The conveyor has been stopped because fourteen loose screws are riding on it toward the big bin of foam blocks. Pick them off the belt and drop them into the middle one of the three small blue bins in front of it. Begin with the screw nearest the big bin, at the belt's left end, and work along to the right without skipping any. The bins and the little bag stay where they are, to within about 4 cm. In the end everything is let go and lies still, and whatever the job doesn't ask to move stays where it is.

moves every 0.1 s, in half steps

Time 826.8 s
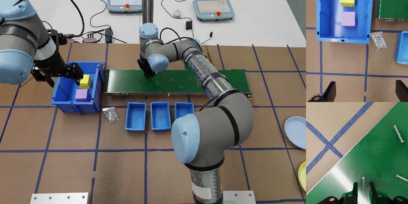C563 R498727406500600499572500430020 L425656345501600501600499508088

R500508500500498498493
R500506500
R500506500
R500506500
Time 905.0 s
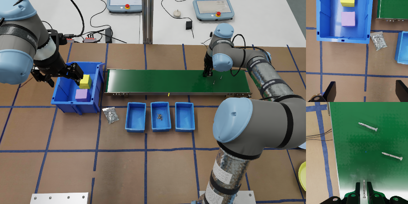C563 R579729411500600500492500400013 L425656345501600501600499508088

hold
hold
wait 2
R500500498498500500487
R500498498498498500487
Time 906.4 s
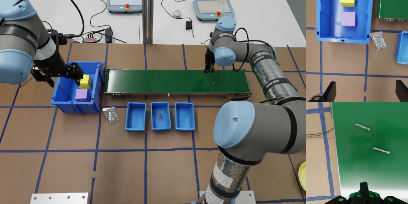C563 R578720409500600499494499400001 L425656345501600501600499508088

R496484498
R496490500
R496492500
R496494500
R498494500
R498494500
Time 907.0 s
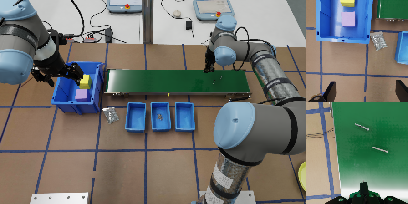C563 R577719409500600499494499400001 L425656345501600501600499508088

R498494500
hold
hold
hold
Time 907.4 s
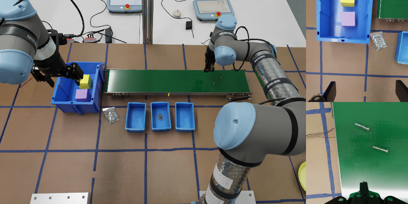C563 R577718409500600499493500400001 L425656345501600501600499508088

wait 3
R478506489500494500499
R423516462500482500499
R344530416500462500499
R268544358500442500499
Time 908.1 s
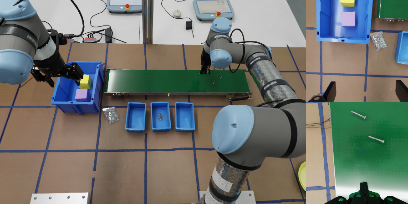C563 R572719407500600499498499400001 L425656345501600501600499508088

R297538371500450500499
R267548324500438500499
R330536363500454500499
R309546321500444500499
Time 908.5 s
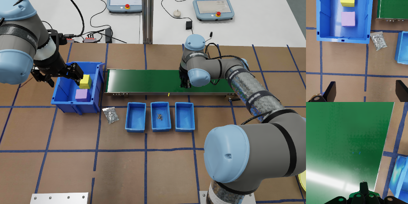C563 R545724389500600500521499402001 L425656345501600501600499508088

R360534360500456500499
R347540326500448500499
R357540316500448502499
R378536333500454502499
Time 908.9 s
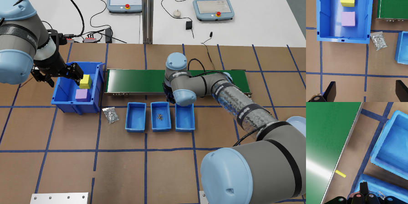C563 R526729370501600500540499408001 L425656345501600501600499508088

R413528374500466502499
R448518421500478500499
R473510457500488500499
R487504480
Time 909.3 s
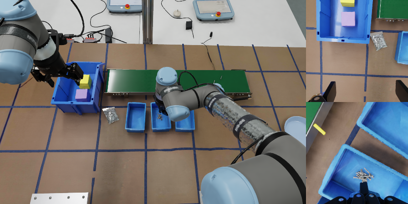C563 R516732355500600500553500415001 L425656345501600501600499508088

R494502490
R498500496
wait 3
R500512500
R500524500
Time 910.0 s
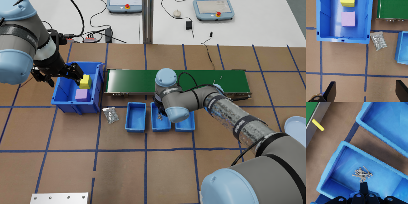C563 R515732354500600500554500416001 L425656345501600501600499508088

R500536500
R500546500
R500546500
R500540500500500500519
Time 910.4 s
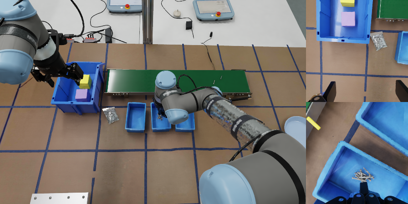C563 R515737354500600500554500416001 L425656345501600501600499508088

R500532498500500500519
R500480498500500500519
R500430498500500500519
R524390513500500500507
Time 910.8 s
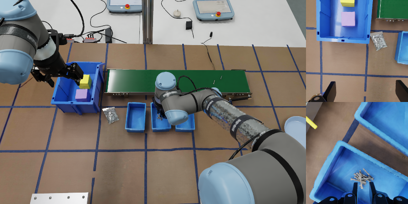C563 R516736354500600500554500416020 L425656345501600501600499508088

R547360529
R547386529
R539418523
R524452515
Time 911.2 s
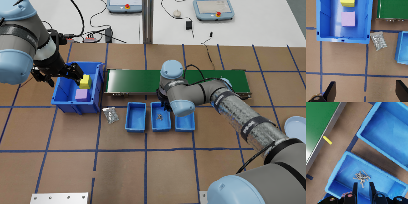C563 R520723357500600500554500416020 L425656345501600501600499508088

R512476508
R506488504
R502494502
hold
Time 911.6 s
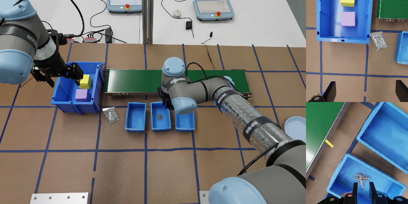C563 R521720358500600500554500416020 L425656345501600501600499508088

hold
R504498506
R516500518498496500500
R533502535498490500500
R555506555498482500500
R578510574498476500500
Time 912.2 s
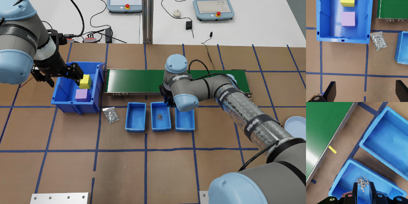C563 R525720361500600500557500418020 L425656345501600501600499508088

R600512593498470500500
R623514605500464500500
R643516616500458500500
R663518620500454500500
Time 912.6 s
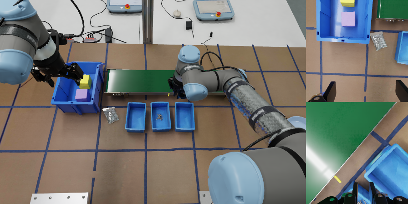C563 R538721373500600500568500427020 L425656345501600501600499508088

R677520619500452500500
R687522615498452500500
R693524607498452500500
R694524595500454500500
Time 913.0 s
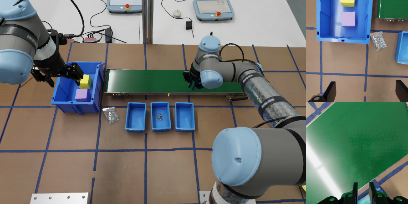C563 R560723387500600500581500442020 L425656345501600501600499508088

R688524583500456500500
R676522571500460500500
R657520556500466500500
R629518543500472500500
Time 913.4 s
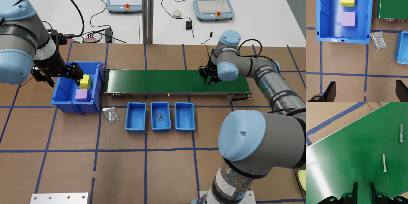C563 R581725397500600500590500456020 L425656345501600501600499508088

R595516531500480500500
R561512520500486500500
R536508511500492500500
R518506504
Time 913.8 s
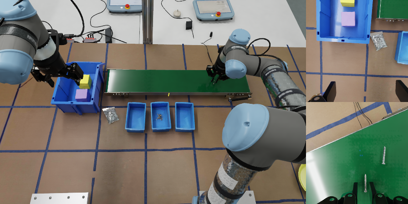C563 R590726399500600500593500463020 L425656345501600501600499508088

R510506502
R504504500
R502504500
R502504500
R500504500
R500504500
R500504500
R500504500
R500504500
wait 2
R500504500500500500493
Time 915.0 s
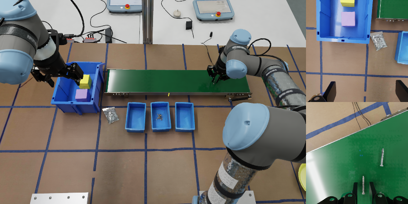C563 R591727400500600500593500463020 L425656345501600501600499508088

R500506500500500500493
R500506500500500500493
R500508500
R500508500
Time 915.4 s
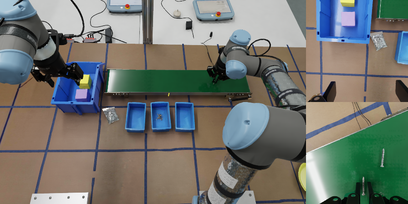C563 R591727400500600500593500463013 L425656345501600501600499508088

R500508500
R500508500
R500506500
R500506500
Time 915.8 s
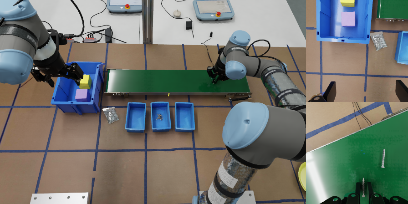C563 R591728400500600500593500463013 L425656345501600501600499508088

R500506500
R500506500
R500504500
hold
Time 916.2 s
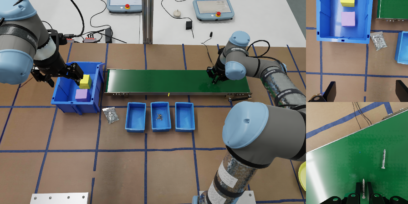C563 R591729400500600500593500463013 L425656345501600501600499508088

hold
hold
R500500498498500500486
R500498498498500500486
R500498498498498500486
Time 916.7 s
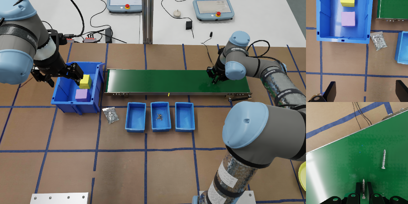C563 R591729400500600500593500463013 L425656345501600501600499508088

hold
R492454496
R482410490
R484410492
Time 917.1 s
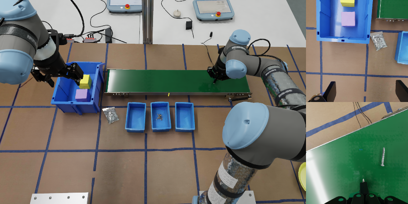C563 R590726399500600499593500464002 L425656345501600501600499508088

R486424494
R490450496
R494472498
R496482500
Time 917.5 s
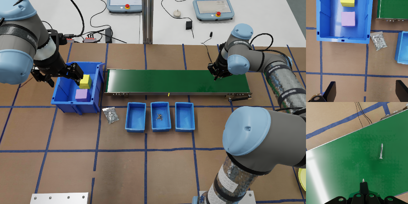C563 R589719398500600499593500464002 L425656345501600501600499508088

R498488500
R498490500
R498492500
R498492500
R498494500
R500494500
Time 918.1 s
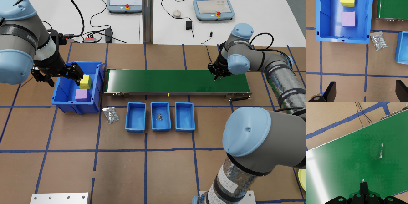C563 R589719398500600499593500464002 L425656345501600501600499508088

R500496500
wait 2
R476502495
R413514476
R323528443500502500498
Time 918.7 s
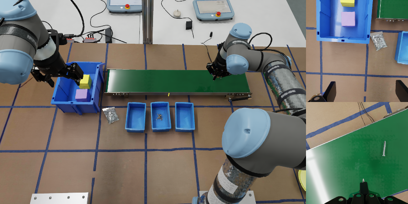C563 R585719397500600499593500464002 L425656345501600501600499508088

R235546397500504500499
R268540406
R228550365
R299538393
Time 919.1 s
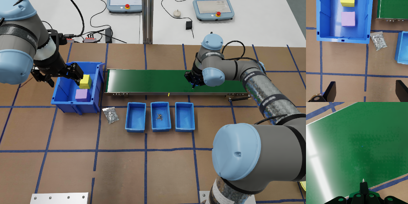C563 R556724386500600499593499463002 L425656345501600501600499508088

R272546352502504500499
R331534383
R312540351
R320540339500504500499
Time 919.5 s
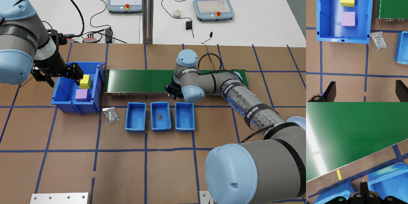C563 R532728370500600500592500461002 L425656345501600501600499508088

R346536352
R389526389
R434516428
R465510461
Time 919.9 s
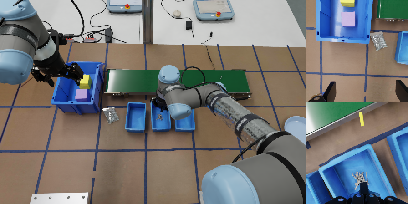C563 R517732356500600500592500460002 L425656345501600501600499508088

R484506482
R492504492
R496502496
hold
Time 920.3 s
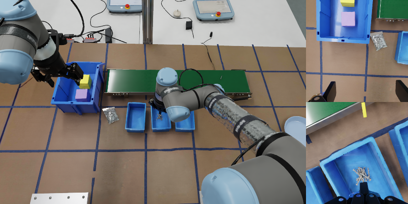C563 R515732354500600500592500460002 L425656345501600501600499508088

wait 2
R502512502
R502524502
R502534502
R502546502
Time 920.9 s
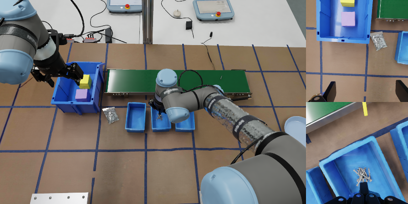C563 R515733354500600500592500460002 L425656345501600501600499508088

R502546502
R502538502500500500519
R502530500500500500519
R502478500500500500519
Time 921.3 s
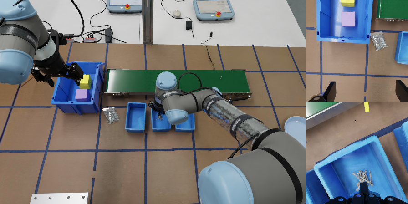C563 R515738354500600500592500460002 L425656345501600501600499508088

R502430500500500500519
R526390515500500500506
R549360531
R549386531
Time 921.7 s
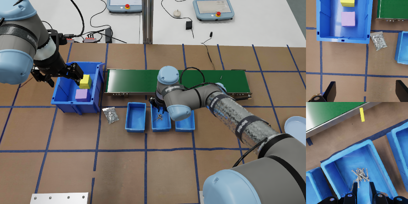C563 R516730355500600500592500460020 L425656345501600501600499508088

R539418525
R526452515
R514476508
R508488504
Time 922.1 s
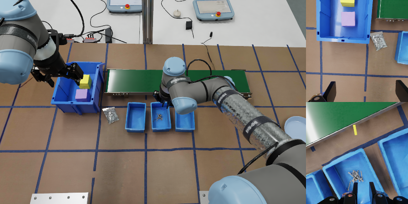C563 R521721358500600500592500460020 L425656345501600501600499508088

R504494502
R502496502
hold
hold
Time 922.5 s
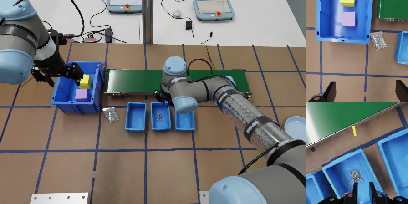C563 R521720358500600500592500460020 L425656345501600501600499508088

R515500520
R560504570500502500500
R630508638
R717518700498504500500
R695516673
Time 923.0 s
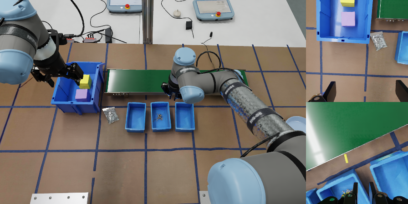C563 R534720372500600500591500459020 L425656345501600501600499508088

R761524695498504500500
R702520641
R762528653500504500500
R703524611
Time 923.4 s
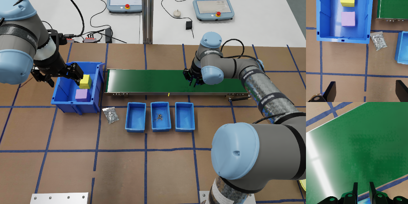C563 R558722390500600500591500458020 L425656345501600501600499508088

R753530615500504500500
R694524581
R714526576
R684524559
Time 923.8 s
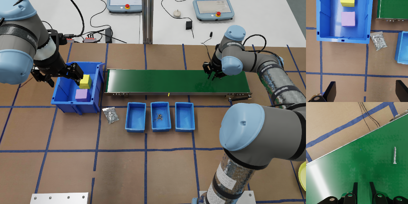C563 R588725403500600500590500457020 L425656345501600501600499508088

R637520542
R591516524
R550512513
R524508507
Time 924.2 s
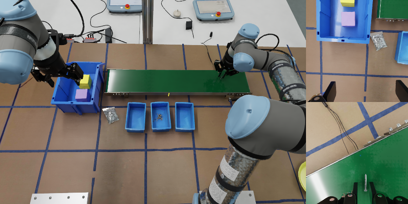C563 R601726407500600500590500457020 L425656345501600501600499508088

R510506502
R504506500
R502506500
R500506500
R500506500
R500506500
R500506500
R500504500
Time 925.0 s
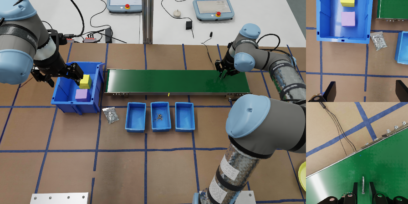C563 R602726408500600500590500457020 L425656345501600501600499508088

hold
hold
hold
R500502500500502500493
R500504500500502500493
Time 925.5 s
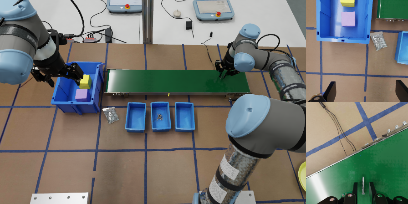C563 R602727408500600500590500457020 L425656345501600501600499508088

R500506500500502500493
R500508500
R500508500
R500510500
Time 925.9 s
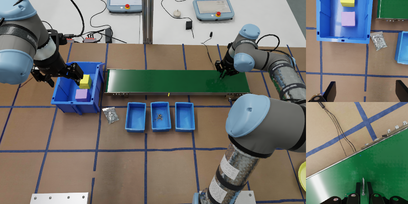C563 R602727408500600500590500456013 L425656345501600501600499508088

R500510500
R500510500
R500510498500502500500
R500510498
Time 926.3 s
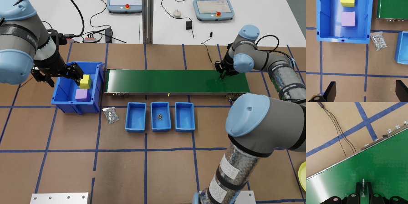C563 R602728408500600500590500456013 L425656345501600501600499508088

R500508498
R500506498
R500504500
hold
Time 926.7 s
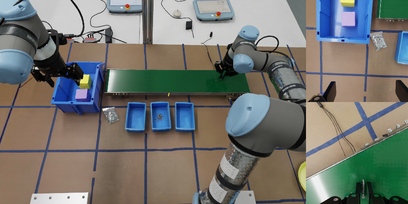C563 R602729408500600500590500455013 L425656345501600501600499508088

hold
R500502500500500500487
R500500500500500500487
R500500500500500500487
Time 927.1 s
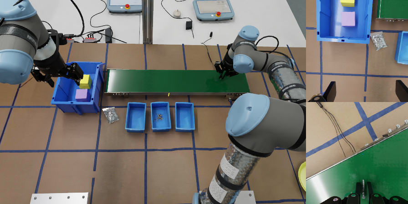C563 R602729408500600500589500455008 L425656345501600501600499508088

hold
R490456494
R482410488
R482412488
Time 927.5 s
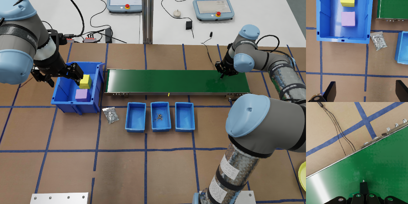C563 R602726407500600500589500455002 L425656345501600501600499508088

R484422494
R490450496
R494472498
R496484500
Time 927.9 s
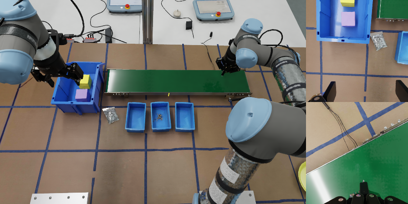C563 R600719406500600500589500455002 L425656345501600501600499508088

R498490500
R498492500
R498492500
R498494500
